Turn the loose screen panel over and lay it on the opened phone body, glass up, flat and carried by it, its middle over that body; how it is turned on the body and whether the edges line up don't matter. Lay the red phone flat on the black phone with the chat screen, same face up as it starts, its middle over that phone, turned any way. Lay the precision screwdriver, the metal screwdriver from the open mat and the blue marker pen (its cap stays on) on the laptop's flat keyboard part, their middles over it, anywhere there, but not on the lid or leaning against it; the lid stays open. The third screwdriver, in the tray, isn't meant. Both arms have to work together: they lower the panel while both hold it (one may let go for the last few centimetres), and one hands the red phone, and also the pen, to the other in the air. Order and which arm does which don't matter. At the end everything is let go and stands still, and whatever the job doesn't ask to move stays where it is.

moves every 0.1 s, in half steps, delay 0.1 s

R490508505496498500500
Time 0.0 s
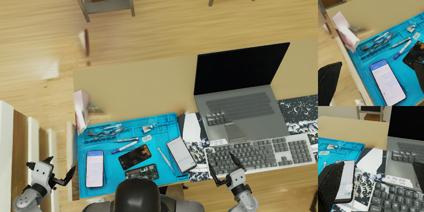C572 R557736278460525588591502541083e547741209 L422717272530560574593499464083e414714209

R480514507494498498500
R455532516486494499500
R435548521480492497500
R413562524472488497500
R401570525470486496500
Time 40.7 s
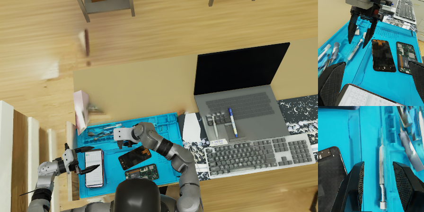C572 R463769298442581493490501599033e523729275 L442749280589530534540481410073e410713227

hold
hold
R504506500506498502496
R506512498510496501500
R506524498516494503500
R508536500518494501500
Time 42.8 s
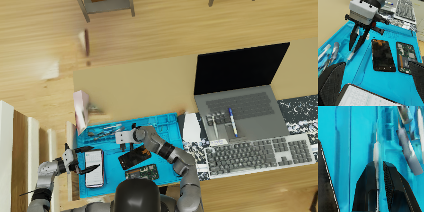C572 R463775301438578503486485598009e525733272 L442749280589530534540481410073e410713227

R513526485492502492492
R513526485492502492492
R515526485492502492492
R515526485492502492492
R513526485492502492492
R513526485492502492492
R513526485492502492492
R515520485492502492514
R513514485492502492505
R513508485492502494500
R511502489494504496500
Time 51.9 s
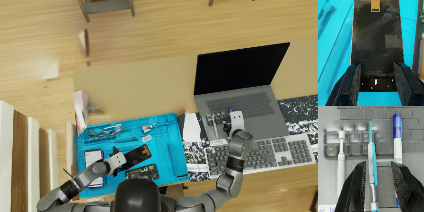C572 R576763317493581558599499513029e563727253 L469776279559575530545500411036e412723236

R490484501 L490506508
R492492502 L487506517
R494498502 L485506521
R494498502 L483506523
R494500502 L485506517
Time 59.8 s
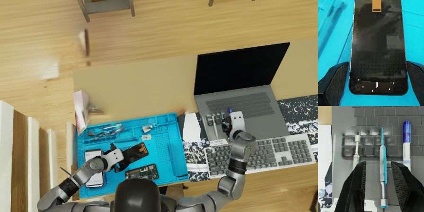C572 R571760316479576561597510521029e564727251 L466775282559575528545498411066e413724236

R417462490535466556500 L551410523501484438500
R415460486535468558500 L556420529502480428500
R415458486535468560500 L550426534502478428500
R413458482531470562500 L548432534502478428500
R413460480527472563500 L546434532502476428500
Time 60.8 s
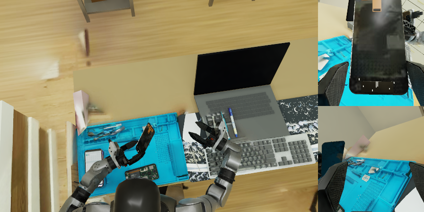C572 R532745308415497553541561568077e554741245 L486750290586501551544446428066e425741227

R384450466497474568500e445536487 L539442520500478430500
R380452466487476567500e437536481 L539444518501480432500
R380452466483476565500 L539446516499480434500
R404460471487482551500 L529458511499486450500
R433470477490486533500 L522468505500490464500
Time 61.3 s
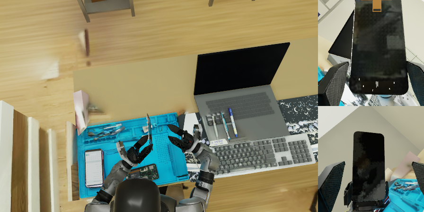C572 R509735302420458542497574567081e541749242 L495739296566464565523427436066e442751225

R463484486495492516500 L514480499503496482500e534506496
R479490489497494510500 L510482495503500488500
R490496491498496506500 L508488494504502496500
R490496491498494506500 L508488494
R490496493500496506500 L508488494
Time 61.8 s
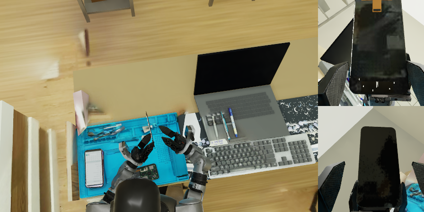C572 R503732301422452542488575565081e535751241 L496738297560458568517423438066e448753224

R490496493500496506500 L508486494
R494496494 L506488496
R496498496 L504490496
L502494498
L502496498
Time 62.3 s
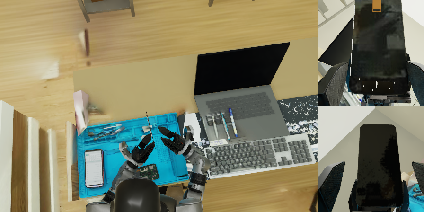C572 R502732300423451540486575564081e535751241 L496736296559456568516424437066e449753224

hold
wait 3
R494498502
R488496503
R476492505
R464486508
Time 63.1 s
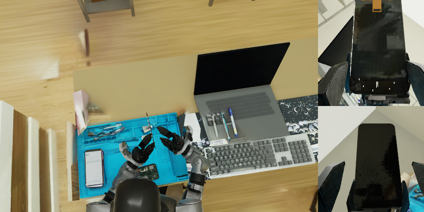C572 R501732300423450541485575564081e534751241 L496736296559456567516425436066e449753224

R460484508
R460486506
R470490506
R476492503
R486496503
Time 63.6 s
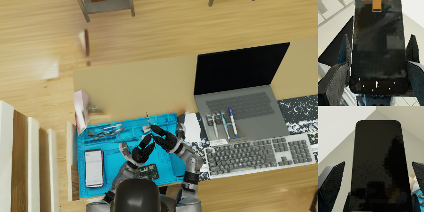C572 R494729301424450541485575564081e529751241 L496736296559456567516425436066e449753224

R492498502
R496500502502498496470
R496500500502498498470
R496500500500498498482
R496498498500498498485 L498502504
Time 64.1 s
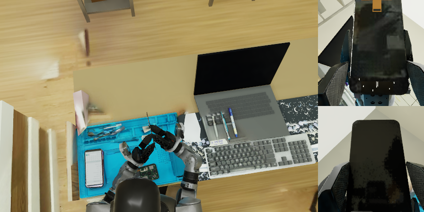C572 R493729302423450541486575565066e529751242 L497736296559455567515425436066e449753224

R496498498500498498485
R496498498500498498485
hold
hold
hold
L502502500500500502517
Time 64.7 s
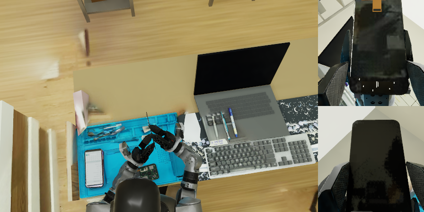C572 R493728302423451540486575565066e529751242 L496736296559454567515425436066e449753224

L502502500500500502517
L502498498502502500510
L500496498
L492496496
L482498495
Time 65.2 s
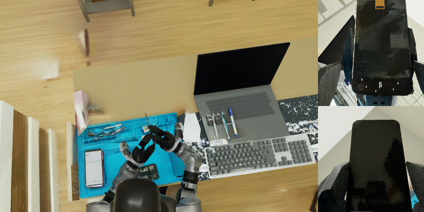C572 R493728301422451540485575564066e529751242 L497736296560456567516425436082e448753224

R500506500506498494490 L457500490502504508500
R500510496511496487490 L437500485505506516500
R493526490520488469490 L435504483512516535500
R491536486528482457490 L445502485516522547500
R489544483533478446490 L455504490519526557500
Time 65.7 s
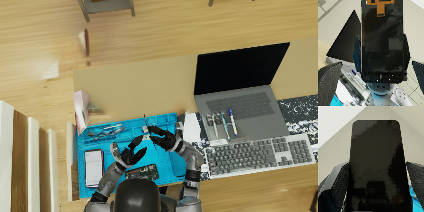C572 R492730300415457531490570571066e533750244 L487739293572465560523431432082e436749224

R487548481535476444490 L464504492519526555500
R489548481537476442490 L466506494519526557500
R489548483537476442490 L468508494519526559500
R493548482537478442490 L468510496519526561500
R493548482539478442490 L470512496519526561500
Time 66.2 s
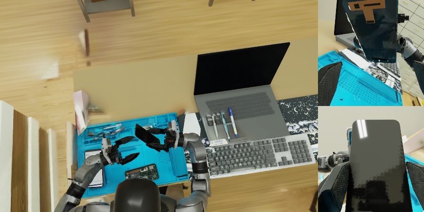C572 R490740295400491505500550587066e543745251 L480742290592496538532453418082e420737231

R495546482541476444490 L472514495519526561500e472452531
R495546484541476442490 L472514495521526563500e478454531
R497546486541478442490 L472516497521526563500
R499544488543478442490 L472518499521526565500
R500542492541480444490e519466527 L480522497519526561500
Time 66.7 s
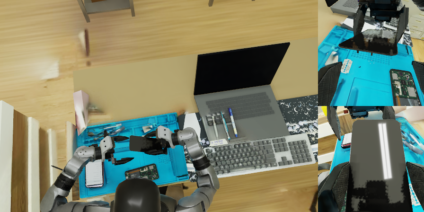C572 R488749290407535488496522597066e548740257 L475746288591538519527481406082e414726238

R502542494539482446490 L482526497519524559500
R502532496530488458490 L486522499514518545500
R502524502523492471490 L486516501510510534500
R505510512513500483490 L488506505505504518500
R507504516510504493490 L488498509504498508500
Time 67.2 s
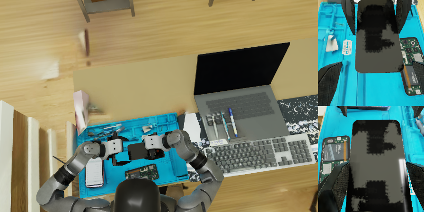C572 R487757286425564486484504599066e550734261 L474751285576565508514497401082e413720245

R507498518506508498490 L491492512504496502500
R507496518506508500490 L493490514506496500500
R507496520506508500490 L493488516506496500500
R507496520506506500490 L493488516506496500500
R507496518504506500490 L495490514506496500500
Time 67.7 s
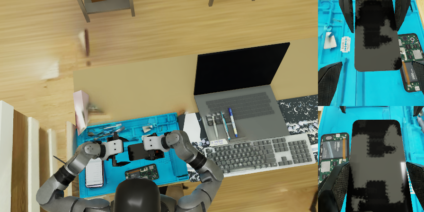C572 R487757287426566487485502599066e550734262 L473751285574566508514497401082e413719245

R505496512 L496494508
R502496506 L498496504
hold
hold
hold
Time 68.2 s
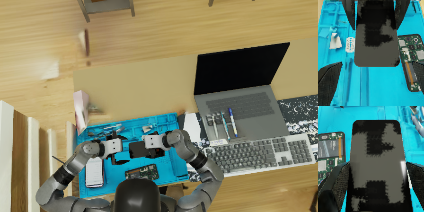C572 R488757288426566489487501599066e550734262 L473750287574566510515499401082e413719245

hold
L504504500
L508508500
L520518499
L528524499
L530528500
L528528501
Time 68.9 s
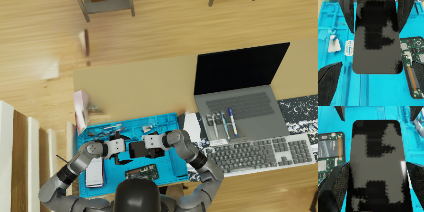C572 R488757288426566490487501599066e550734262 L476753287575566511515499401082e414722246

L522522501
L514518501
L506510500
L504506500
L502502500498500502470
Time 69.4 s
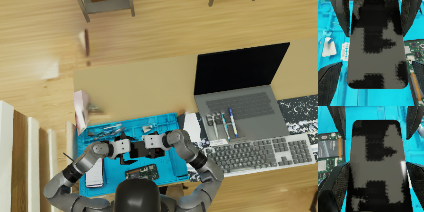C572 R488757288426566490487501599066e550734262 L480756287574566511515499401082e416725249

L502502498498500500470
L502500498498502500482
L502502498498502500486
L502502498498502500486
L502500498500500500486
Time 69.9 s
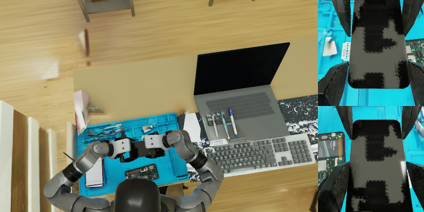C572 R488757288426566490487501599066e550734262 L480756288574566511515499401066e416725249

hold
R498506492 L499504488
R495510482500498500490 L499510480
R492520462500494500490 L494520458500496500490
R489526446500492500490 L491526442500492500490
R487532433500490500490 L490530428502492500490
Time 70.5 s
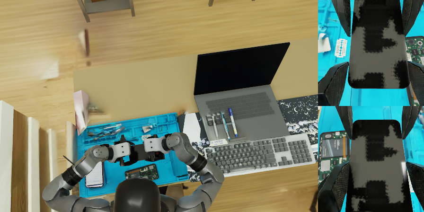C572 R487759284426566488485501599066e551736259 L479759283574566512517499401066e415725245

R486534431502492500490 L488532427502492502490
R486536429504492500490 L490534424502492502490
R486536429504492500490 L492534424504492502490
R489538440504492500490 L493536436504492502490
R489542450504494500490 L493540446502494500490
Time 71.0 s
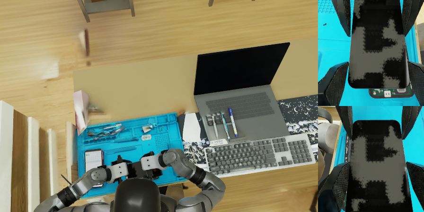C572 R485767267427566481477502597066e552740251 L477767266573566517525498403066e411721230

R492542470 L496538466
R495540482 L499538478
R498530492 L499528488
R498522492 L499522488
R498514494 L501512490
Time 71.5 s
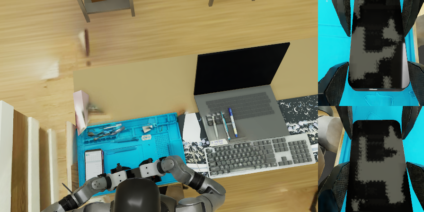C572 R484774263428567482475500597066e553741247 L476774262572566520527500404066e412722224

R500510492 L501508488
R500506492 L501504488
R500506492 L503504488
R500506492 L501504488
R500506492 L501504488
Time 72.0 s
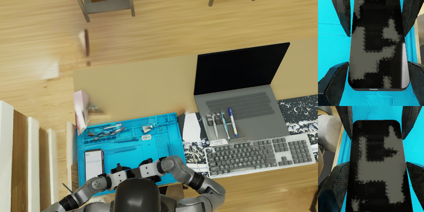C572 R484775263428567482475500597066e552742246 L475774261572566520527500404066e412723224

R500504494 L501502490
L502500494
L502500496
hold
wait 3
R500500500500500500516 L502500498500500500517
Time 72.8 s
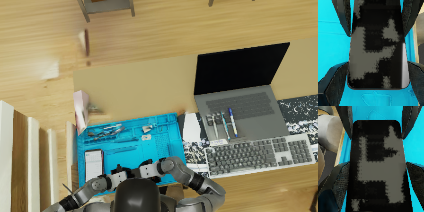C572 R484775262428566481475500597066e552742246 L475775261572567520527500404066e412723224

R500500500500500500516 L502498498500500500517
R500498500498498500513 L500498500500500500513
R498496496 L496500506
R498490496 L496492506
R498482496498498506500 L496484506504498498500
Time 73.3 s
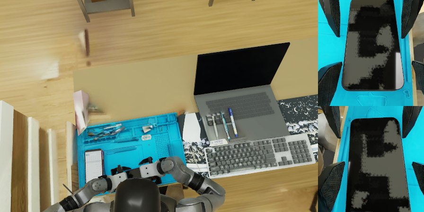C572 R484776263428567482476501597081e553742245 L476775260572567519526499404082e412722224

R504460504497504512500 L491460514501494486500
R513442511493512520500 L487436525503490474500
R533438528489530527500 L466428550498480460500
R548440544486544531500 L452428571495472448500
R555444557486552531500 L454440572498472456500
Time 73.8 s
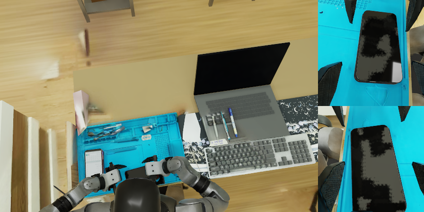C572 R488769265420559488489505599081e556741241 L471766263579556522533491406082e411716223

R553444559488552531500 L463454556498478468500
R542456548493540522500 L480472531501488484500
R532466534497528516500 L489486517502494492500
R515476519501512510500 L496492508
R506484508500504506500 L498494508
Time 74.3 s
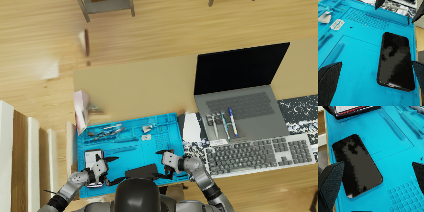C572 R497762274412546511519514597081e559739231 L466760271585543531541482411082e411716222

R500490502 L498494506
R500492500 L498494506
R498492500 L498496506
R498492500 L498498504
R500494500
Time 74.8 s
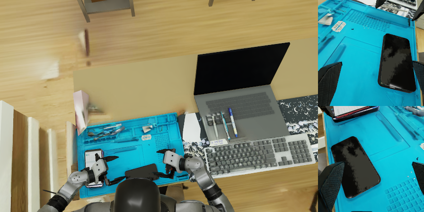C572 R497761275411545512520514597081e559739231 L466760271585542532542482411082e411716222

hold
hold
hold
hold
hold
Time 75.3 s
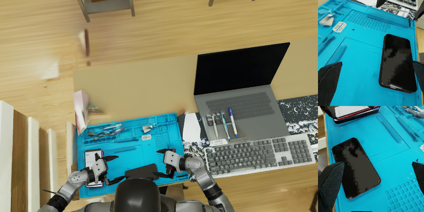C572 R497760275411544512520514597081e559739231 L466760272585542532542483411082e411716222

hold
hold
hold
hold
hold
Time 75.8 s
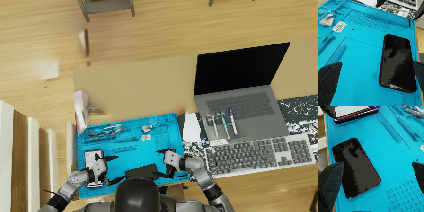C572 R497760275411544512520514597081e559739231 L466760272585542532542482411082e411716222

hold
hold
hold
hold
hold
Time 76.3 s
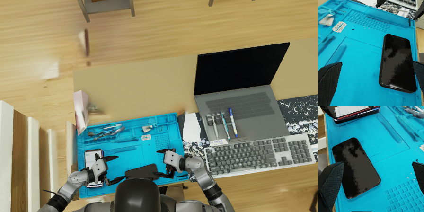C572 R497760275411544512520514597081e559739231 L466760272585542532542482411082e411716222

done
